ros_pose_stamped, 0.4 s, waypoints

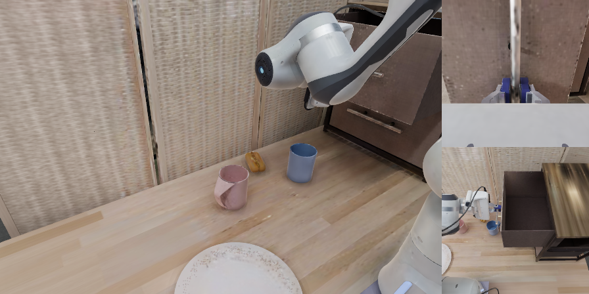R 383 -174 352, 1 -99 -12, -1 12 -99, 11. Camera -80 513 567, 72 -46 -52, -53 -85 0
pose: {position: {x: 0.3833, y: -0.1735, z: 0.3516}, orientation: {x: -0.007, y: 0.750, z: -0.662, w: 0.003}}
gripper: {position: 0.0106}

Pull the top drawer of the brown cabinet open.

pose: {position: {x: 0.3801, y: -0.1702, z: 0.3516}, orientation: {x: -0.005, y: 0.751, z: -0.661, w: 0.004}}
gripper: {position: 0.0000}
